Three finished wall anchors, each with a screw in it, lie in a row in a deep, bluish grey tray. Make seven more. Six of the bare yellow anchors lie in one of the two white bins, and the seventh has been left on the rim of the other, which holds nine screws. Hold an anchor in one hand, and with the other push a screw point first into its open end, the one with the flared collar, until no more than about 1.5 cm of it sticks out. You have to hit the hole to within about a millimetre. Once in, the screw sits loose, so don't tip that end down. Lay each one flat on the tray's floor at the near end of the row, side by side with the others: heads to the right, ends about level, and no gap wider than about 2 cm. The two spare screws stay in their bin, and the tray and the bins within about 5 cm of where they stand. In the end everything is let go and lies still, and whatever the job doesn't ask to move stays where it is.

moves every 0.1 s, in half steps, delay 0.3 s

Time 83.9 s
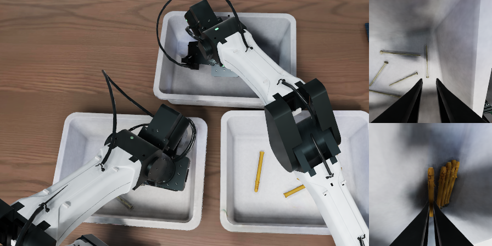C568 R513715380520588542507456589007 L477704302513598512596491475025

hold
hold
R500502504
R501500511
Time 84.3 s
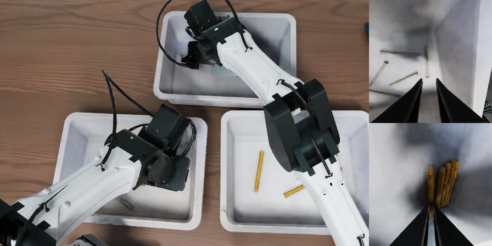C568 R513715380521588543507455589007 L477704302513598512596491475025

R504500507
R505500504
hold
hold
hold
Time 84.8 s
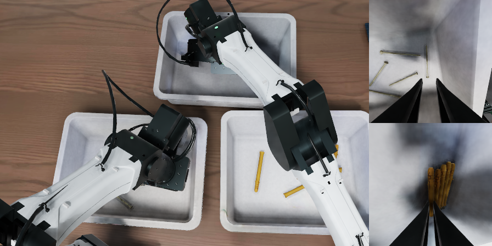C568 R513715382520588543507454589007 L477704302513598512596491475025

hold
hold
hold
hold
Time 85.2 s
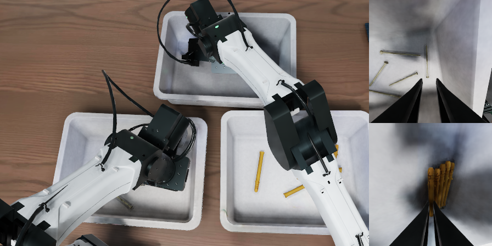C568 R513715382521588543507455589007 L477704302513598512596491475025

R499500498500500500514
R499500498500500500507
hold
hold
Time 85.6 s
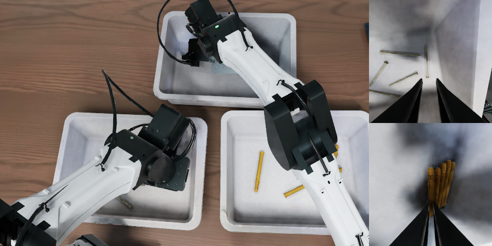C568 R513715382521588543507455589012 L477704302513598512596491475025

R499504498
hold
hold
hold
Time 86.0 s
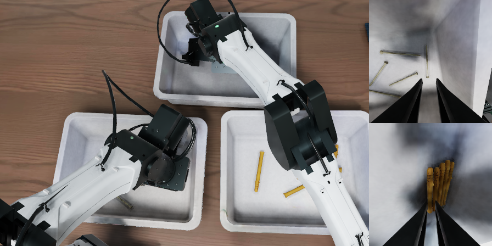C568 R513715382521588543507455589014 L477704302513598512596491475025

hold
R498478501504500503500
R496452505507500505500
R496424505510500506500
R496396505514500509500
R512368480507500510500
R525350457503502510500
R540346434497502511500
R549354422494502510500
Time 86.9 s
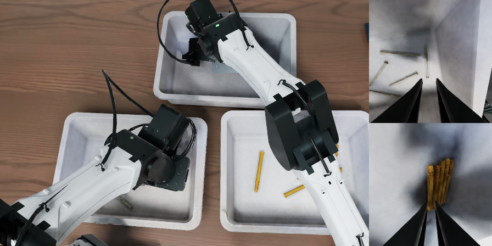C568 R514711381521588542507455589014 L477704302513598512596491475025

R550392419491502509500
R544424425493502508500
R540450427490500507500
R526464447495500507500
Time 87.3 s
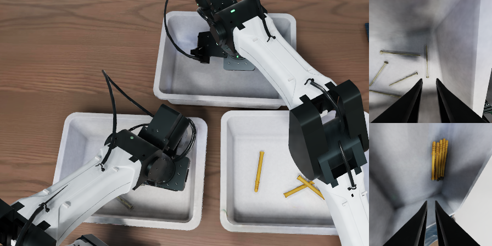C568 R522692368520591536509462592014 L477704302513598512596491475025

R527464449495500507507
R532464440495500507507
R539462429493500508500
R527460452498498508500
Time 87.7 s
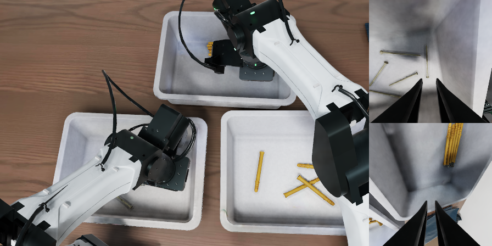C568 R529690358520594528510469595017 L477704302513598512596491475025

R525462453498498508500
R530470441494498506500
R540474427489500506500
R527468452497500506500
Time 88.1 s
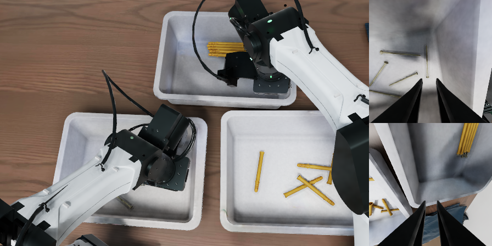C568 R534688348519596523511475596020 L477704302513598512596491475025

R527468452498500508500
R530474441495498507500
R540476427489498506500
R527474449497498506500
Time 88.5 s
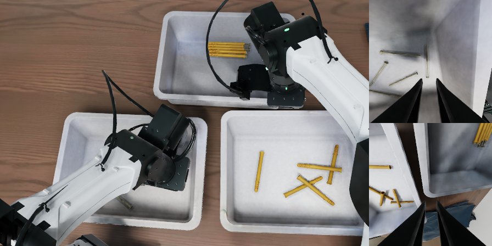C568 R540688339519597516511482598020 L477704302513598512596491475025

R526480450497498506500
R529488439494498506500
R539492428489498506500
R526486450494498506500
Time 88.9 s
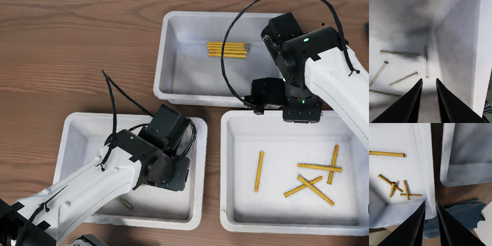C568 R546687329518598509512488599020 L477704302513598512596491475025

R523502454497498506500
R524520451497498506500
R532532440494498506500
R521520459497498506500
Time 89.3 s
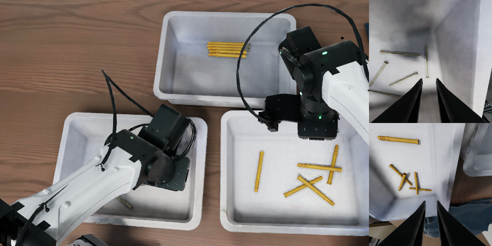C568 R552688319518598502512496599020 L477704302513598512596491475025

R512520471
R505524484503498505500
R505526484
R505522488
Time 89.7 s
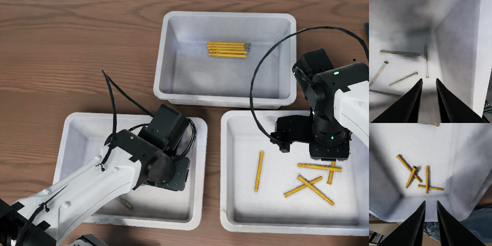C568 R557695311517598496512502599020 L477704302513598512596491475025

R504516491
R502510495503500505500
R501502497
R498502501505500504500
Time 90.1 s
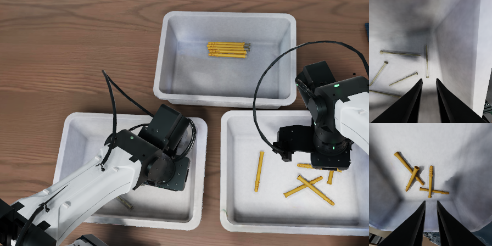C568 R558701308517598495512503599020 L477704302513598512596491475025

R496506502
R496510502
R496512500
R497510499
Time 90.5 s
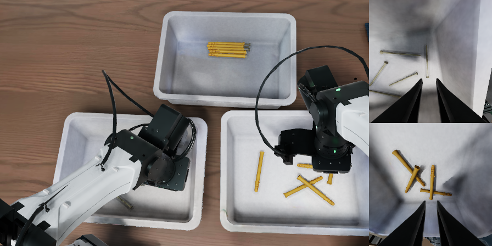C568 R559703307516598495512503599020 L477704302513598512596491475025

R497504499
R496502500
R496502500
hold
